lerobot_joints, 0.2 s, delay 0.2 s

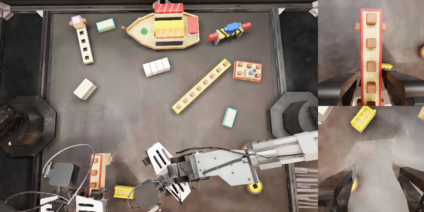R joints 15 18 8 10 32 -27, -151 38 103, -24 48 -85, 84 54 7, 58. L joints -45 -1 22 19 73 -140, -185 192 138, 20 -19 -96, -1 -98 19, 31. Camera -29 15 697, 13 0 -99, -1 -100 0
{"right_j1.pos": 15.0, "right_j2.pos": 18.0, "right_j3.pos": 8.3, "right_j4.pos": 10.2, "right_j5.pos": 32.4, "right_j6.pos": -27.2, "right_grip.pos": 99, "left_j1.pos": -44.6, "left_j2.pos": -1.1, "left_j3.pos": 21.8, "left_j4.pos": 19.0, "left_j5.pos": 72.8, "left_j6.pos": -140.1, "left_grip.pos": 53}

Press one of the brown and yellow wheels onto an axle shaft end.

{"right_j1.pos": 17.2, "right_j2.pos": 20.5, "right_j3.pos": 0.9, "right_j4.pos": 5.5, "right_j5.pos": 49.1, "right_j6.pos": -29.0, "right_grip.pos": 99, "left_j1.pos": -39.7, "left_j2.pos": -12.1, "left_j3.pos": 27.6, "left_j4.pos": 24.6, "left_j5.pos": 63.8, "left_j6.pos": -137.4, "left_grip.pos": 0}
